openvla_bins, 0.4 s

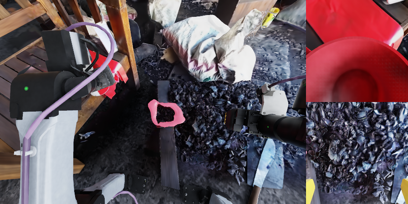R 305 60 377, 15 1 99, 98 13 -15, 93. L -208 -82 418, -26 -26 93, 92 -36 16, 76. Camera 700, -7 -47 -88

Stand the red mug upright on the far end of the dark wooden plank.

128 128 128 128 128 128 255 165 114 143 129 147 160 188
